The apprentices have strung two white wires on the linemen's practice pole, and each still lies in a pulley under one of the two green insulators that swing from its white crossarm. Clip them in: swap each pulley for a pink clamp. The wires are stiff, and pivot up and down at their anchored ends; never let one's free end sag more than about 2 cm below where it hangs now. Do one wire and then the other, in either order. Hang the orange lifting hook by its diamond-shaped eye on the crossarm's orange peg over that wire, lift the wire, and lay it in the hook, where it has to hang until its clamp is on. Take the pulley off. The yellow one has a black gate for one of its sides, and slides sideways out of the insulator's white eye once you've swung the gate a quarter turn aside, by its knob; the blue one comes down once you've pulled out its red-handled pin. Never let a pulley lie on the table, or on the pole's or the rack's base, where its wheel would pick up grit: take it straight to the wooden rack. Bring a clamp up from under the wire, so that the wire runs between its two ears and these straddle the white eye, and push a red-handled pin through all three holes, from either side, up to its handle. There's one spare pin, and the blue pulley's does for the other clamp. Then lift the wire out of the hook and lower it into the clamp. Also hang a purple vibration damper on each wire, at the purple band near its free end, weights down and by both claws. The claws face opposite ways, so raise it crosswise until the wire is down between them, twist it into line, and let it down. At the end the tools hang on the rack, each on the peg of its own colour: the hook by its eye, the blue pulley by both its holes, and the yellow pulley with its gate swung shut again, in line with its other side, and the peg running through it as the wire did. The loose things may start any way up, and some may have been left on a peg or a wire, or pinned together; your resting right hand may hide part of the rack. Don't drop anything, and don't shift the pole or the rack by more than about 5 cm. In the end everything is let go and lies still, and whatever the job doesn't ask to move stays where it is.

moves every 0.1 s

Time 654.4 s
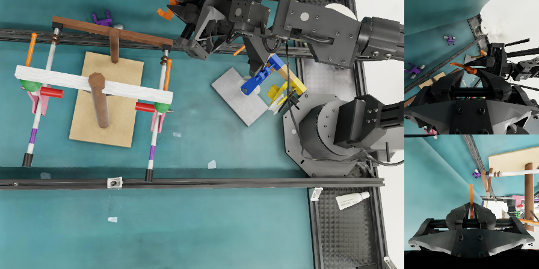C571 R520634338441568544457520412007 L517624335574566508563435457041

R507494495 L467484498498498503500
R507494495 L460494501496495507500
R508502497496506498493 L462513508494490512500
R508510499492513498493 L466525511492488515500
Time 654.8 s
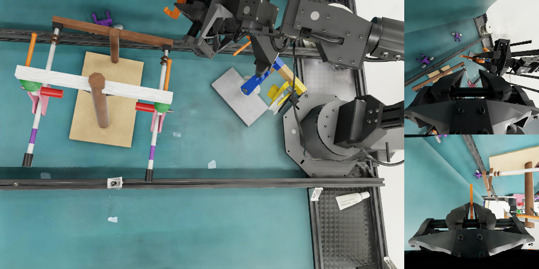C571 R523633338444569545452517414007 L507622335568572509570438465041

R507512500489517497493 L477534514492487517505
R506513501489518496493 L485538517492486518505
R506513501489519497493 L490543521493485518506
R505513500489519497493 L491544522494485517500
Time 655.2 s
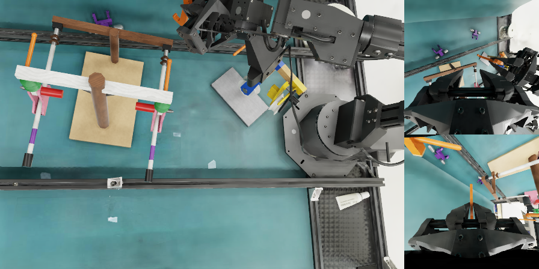C571 R526636339456577547433508426007 L502634339551585512586451483047

R505512500489520497493 L487542521494485517505
R505512499489520497493 L483540521493485517500
R504511497490520498493 L481537521493485517505
R504510496490520498493 L481536521493484517500
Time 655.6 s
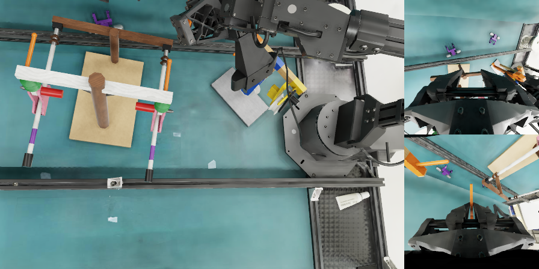C571 R529640339470583547417501445007 L498646345532594512595468502053

R503509495490520499493 L483536521493484517500
R503508494490521498493 L485538520494484517500
R503508494490521498493 L484540520494484516500
R502507493491520498493 L482541520494484516500
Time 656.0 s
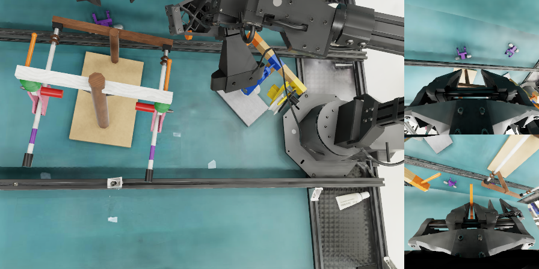C571 R530642339482588543405496468007 L495658350512599509597486521054

R501505494494513499493 L485529515496489511500
R500504494494512499493 L484527512497491509500
R501504494494513499493 L485525510497492508500
R501504494494513499493 L485526509497492508500
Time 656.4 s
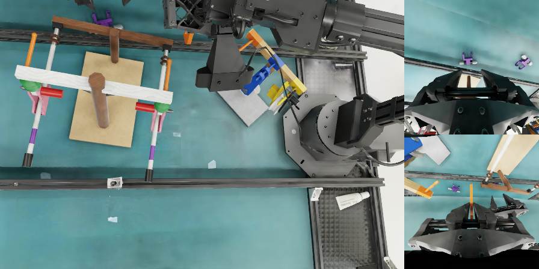C571 R531643337488591540401494484007 L491667353502600506595497530054

R501503495496509499493 L487519507498493506500
R501502496497509499493 L490516506499496504500
R501503496497509499493 L492516505500497503500
R500503496496509499493 L492517503500498502500
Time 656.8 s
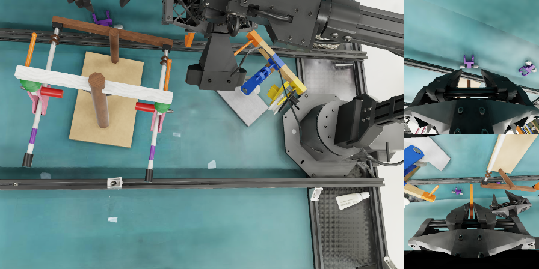C571 R531643337493593537400494495007 L491671355500600505594498533054

R500503496497508499493 L491516502500498503500
R500502497497508499493 L491516502499498503500
R501502497497507499493 L490516502499498503500
R502502497495513499493 L491513502499498503500
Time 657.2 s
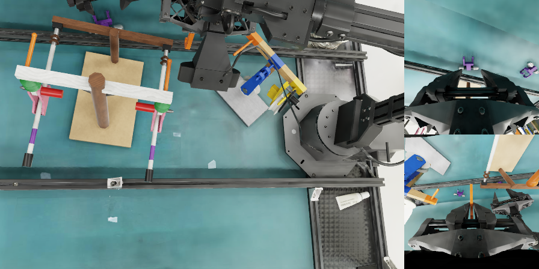C571 R531643336496594535400495503007 L491674355500600506594498533054

R503502496494518499493 L491510502499498503500
R504502496493522498493 L491508501499498503500
R505502496493523497493 L490507502499498503500
R503502497495515498493 L490507501499498503500
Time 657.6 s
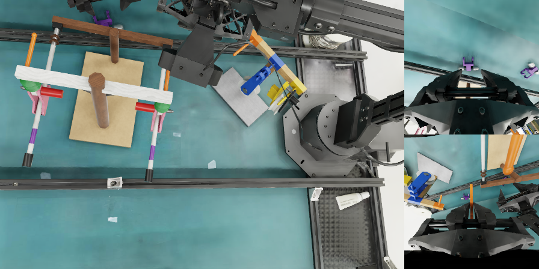C571 R533643335505596528404497527007 L491675355500600506594498533054

R501502498498507499493 L490507501499498503500
R500501499499503499493 L491507501499498503500
L491506502499498503500
L491506502499498503500
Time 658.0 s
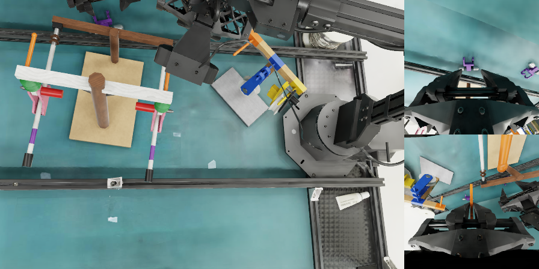C571 R533643335506596527405498530007 L491675355500600506594498533054

L491506501499498503500
L491506501499498503500
L491506502499498503500
L491506501499498503500
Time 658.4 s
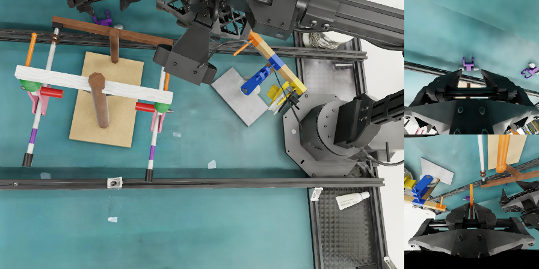C571 R533644334507596526405498531007 L491675355500600506594498533054

L491506501499498503500
L491506502499498503500
L491506502499498503500
L491506501499498503500
L490506502499498503500
L491506502499498503500
L491506502499498503500
L491506501499498503500
L491506501499498503500
L491506501499498503500
L491506501499498503500
L491506502499498503500
L492506501499499503500
L494504501
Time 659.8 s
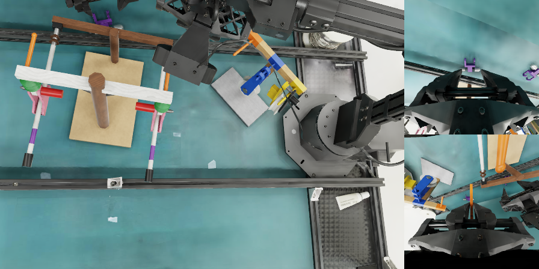C571 R533644334507596526405498532007 L489675355498600505594500534054

L496503500
L496503501
R502501500498508499493 L496503501
R503501498496516499493 L496503500
R504502499496521498493 L496503501
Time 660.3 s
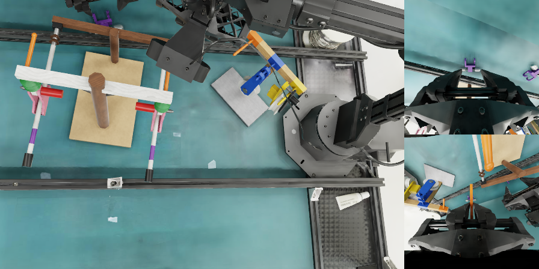C571 R533644334510597523410499543007 L489675355498600505594500534054

R505503500496522497493 L496503501
R504504499496523497493 L496503501
R504505499496523497493 L496503501
R503506499496523497493 L496503501
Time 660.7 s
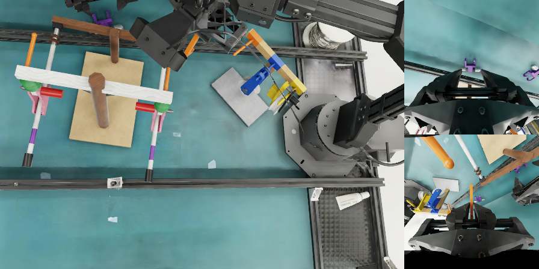C571 R534645333519597515425504567007 L489676356498600505594501534054

R503507499496522497493 L497503500
R502509498496522497493
R502509497496523497493
R501511496497523497493
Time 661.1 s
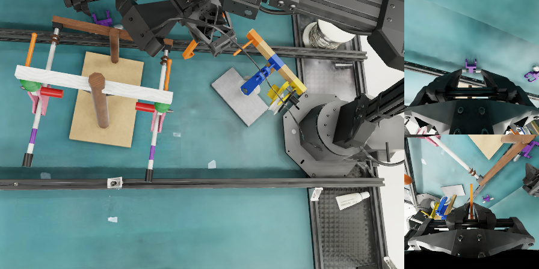C571 R535648332525597505448509585007 L488676356497600505594501535054

R501511496497523497493
R500512495497522496493
R500513494497522496493
R500513493497522496493
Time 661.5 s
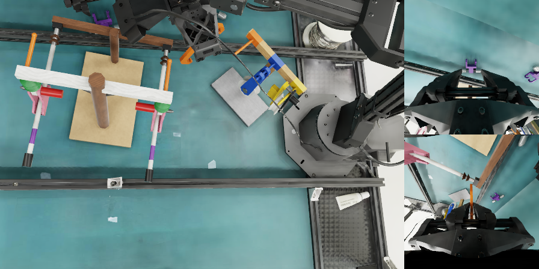C571 R535653330530595495474513596007 L488676356497600505594501535054

R500513492497522496493
R502512492497522495493
R501511491497522495493
R502510490497522494493
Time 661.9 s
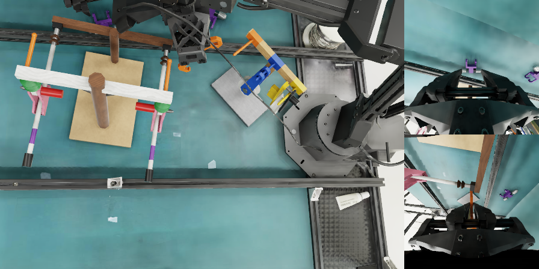C571 R535657328532593484502516599007 L488676356497600505594501535054

R503510490497522493493
R505508490497522492493
R506506491497522492493
R508503490497521491493
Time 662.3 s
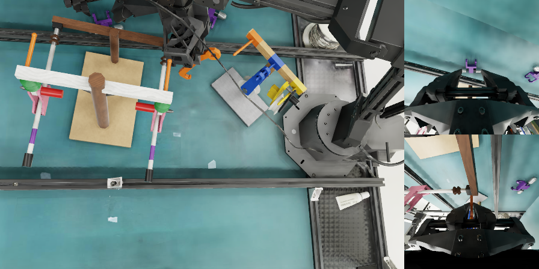C571 R535659324534590474530516594007 L488676356497600505594501535054

R509502491496521490493
R510500490496520489493
R511498491496520488493
R512496490496520487493
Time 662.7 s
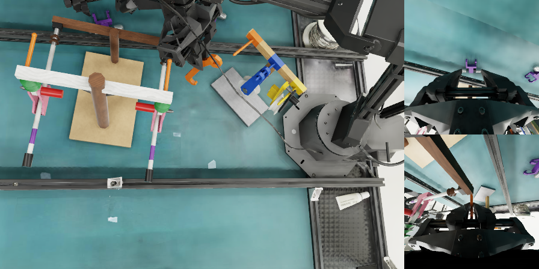C571 R537659322537585462555513583007 L488676356497600505594501535054

R513494491496520487493
R514495496496514490493
R513497501497508493493
R512498503498504496493
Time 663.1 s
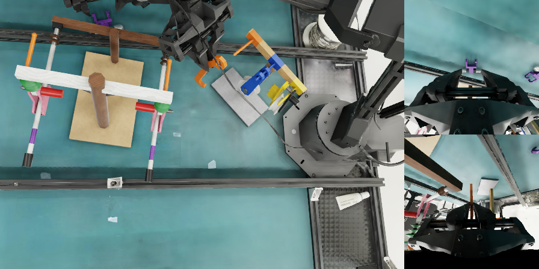C571 R541657321539580454568509573007 L488676356497600505594501535054

R511498502498504496493
R511498502498504496493
R511497502499504497493
R510497502499503498493
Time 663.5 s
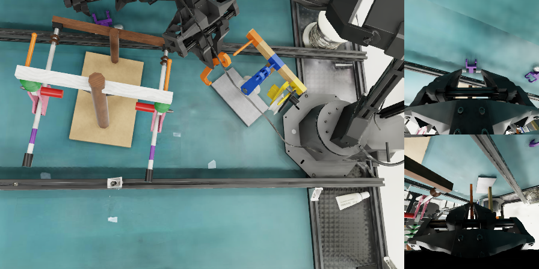C571 R543657323540578452571507570007 L488676356497600505594501535054

R508497500
R506496499
R505496498
R504496498
R504496499
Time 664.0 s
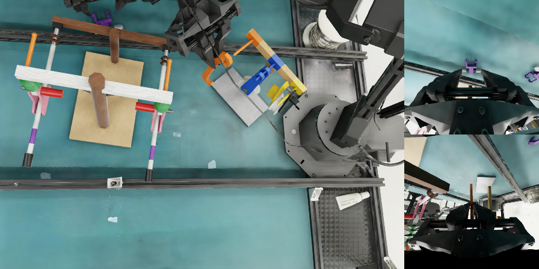C571 R544658323540577451572507569007 L488676356497600505594501535054

R504496499
R503496499
R503496499
R503496499
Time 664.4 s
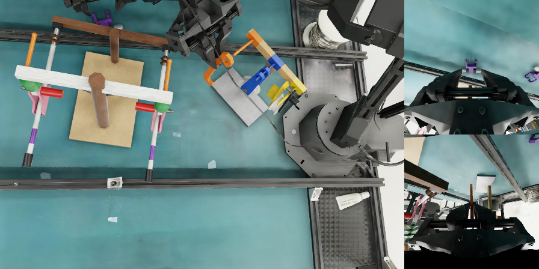C571 R544657323540577451572507569007 L488676356497600505594501535054

R502497499
R501498499
hold
hold
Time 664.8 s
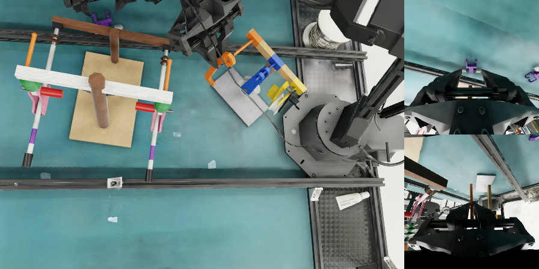C571 R545657323540577451572507569007 L488676356497600505594501535054

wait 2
R501500501
R503500502499500499493
R504500504
R506501506
R504501505
